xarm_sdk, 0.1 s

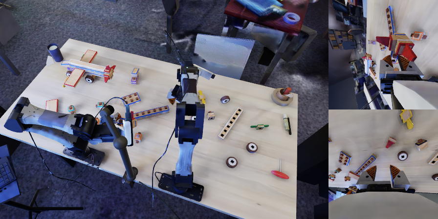R 352 -125 112, 3 15 -99, -14 -98 -15, 57. L 169 127 121, 77 -3 -63, -63 -19 -76, 31. Camera -246 -248 1037, 51 17 -85, 32 -95 0
right.set_servo_cartesian([352.0, -124.9, 112.1, -171.5, -0.3, -7.9])
right.set_gripper_position(504)
left.set_servo_cartesian([169.0, 127.1, 121.3, -130.0, -9.5, -84.2])
left.set_gripper_position(270)

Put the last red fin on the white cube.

right.set_servo_cartesian([402.4, -147.8, 93.4, -177.1, -6.3, -21.1])
right.set_gripper_position(512)
left.set_servo_cartesian([169.0, 127.2, 121.3, -130.0, -9.5, -84.3])
left.set_gripper_position(0)
